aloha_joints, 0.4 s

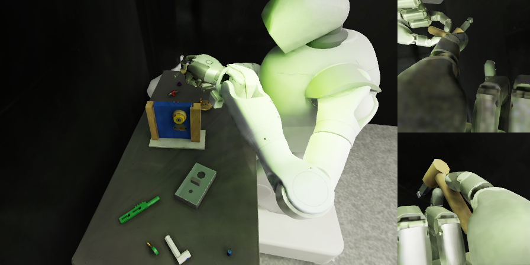R joints 4 -25 64 127 -9 -34 11, 441 -99 340, 63 43 65, -64 -18 75, 13, tips -47 -81 195, -45 -101 195, -29 -73 101, -9 -76 96, 11 -84 87. L joints 61 -57 39 132 -112 14 -30, 432 32 394, 57 -47 -67, 71 -12 69, 42, tips -48 71 197, -48 124 197, -23 80 98, -2 81 92, 15 86 84. Camera 364 727 826, 4 -70 -72, -100 -5 0
[1.058, -0.999, 0.679, 2.312, -1.962, 0.242, -0.519, 0.45, -0.048, 0.071, 0.197, -0.048, 0.124, 0.197, -0.023, 0.080, 0.098, -0.002, 0.081, 0.092, 0.015, 0.086, 0.084, 0.076, -0.438, 1.111, 2.220, -0.163, -0.588, 0.199, 0.14, -0.047, -0.081, 0.195, -0.045, -0.101, 0.195, -0.029, -0.073, 0.101, -0.009, -0.076, 0.096, 0.011, -0.084, 0.087]

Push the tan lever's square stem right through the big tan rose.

[1.045, -0.939, 0.692, 2.334, -2.066, 0.350, -0.515, 0.43, -0.048, 0.071, 0.197, -0.048, 0.124, 0.197, -0.023, 0.080, 0.098, -0.002, 0.081, 0.092, 0.015, 0.086, 0.084, 0.131, -0.463, 1.045, 2.232, -0.221, -0.664, 0.167, 0.00, -0.047, -0.080, 0.195, -0.045, -0.101, 0.195, -0.029, -0.073, 0.101, -0.009, -0.077, 0.096, 0.011, -0.084, 0.087]
